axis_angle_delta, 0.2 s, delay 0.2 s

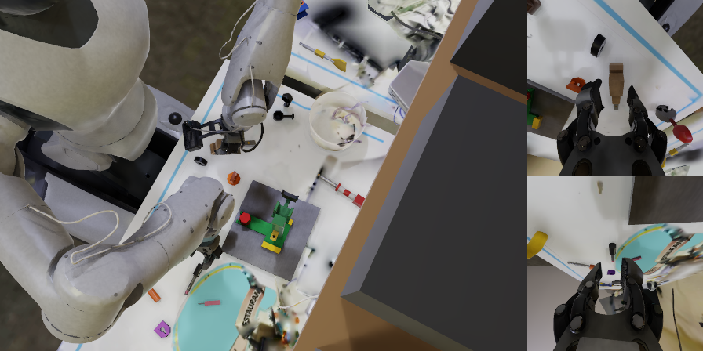R 312 -192 71, 0 -33 -95, 100 0 0, 32. L 228 95 51, -22 -15 -96, -58 81 1, 43. Camera 508 -254 1199, -13 26 -96, 90 44 0

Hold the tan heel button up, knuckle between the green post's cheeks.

right position: 0.0 0.0 0.0; gripper: 3.1
left position: -0.2 -0.1 -1.1; rotation: -0.21 -0.89 0.40 0.1; gripper: 4.2
